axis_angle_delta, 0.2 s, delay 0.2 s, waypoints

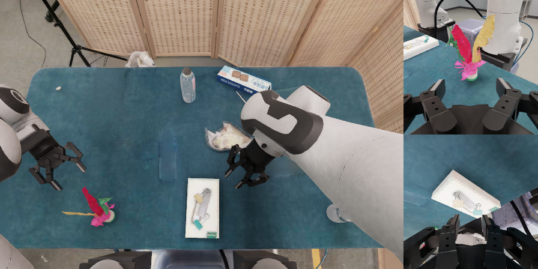R 297 -144 147, -42 49 -76, -77 -64 1, 34. L 306 357 119, -69 -58 -43, -65 76 0, 75. Camera 151 -47 873, 37 0 -93, -1 -100 0

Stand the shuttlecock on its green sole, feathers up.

right position: -0.1 0.0 0.1; gripper: 3.4
left position: 0.3 0.2 0.3; rotation: -0.67 0.68 -0.30 0.9; gripper: 7.5
